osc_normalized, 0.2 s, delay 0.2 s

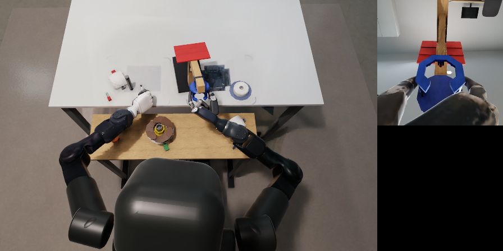R 489 -62 248, 96 20 20, -20 98 -2, 57, tips -1 78 171, 6 150 175, -6 102 117, -26 105 118, -44 107 116. L 586 202 14, 79 24 -56, 29 -96 1, 27, tips -6 81 181, -5 131 185, 9 98 122, 27 101 123, 45 104 119. Camera 12 -37 1085, 37 1 -93, 4 -100 0

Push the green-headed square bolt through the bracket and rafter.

[0.000, 0.000, 0.000, 0.000, 0.000, 0.000, 0.74, 0.000, 0.000, 0.000, 0.000, 0.000, 0.000, 0.000, 0.000, 0.000, 0.000, 0.000, 0.000, 0.000, 0.000, 0.000, 0.000, 0.000, 0.000, 0.000, 0.000, 0.000, 0.34, 0.000, 0.000, 0.000, 0.000, 0.000, 0.000, 0.000, 0.000, 0.000, 0.000, 0.000, 0.000, 0.000, 0.000, 0.000]
